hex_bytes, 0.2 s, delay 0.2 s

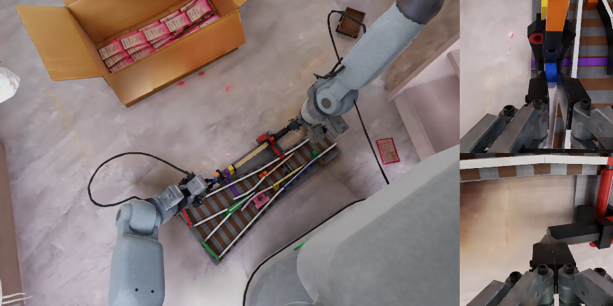R 191 1038 348, -25 97 4, -78 -18 -60, 0. L -54 1020 168, 57 70 43, 60 1 -80, 10. Camera 1089, 0 97 25, 100 0 0

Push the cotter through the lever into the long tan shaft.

800800800800800800FFF7DC801828800800800FFF
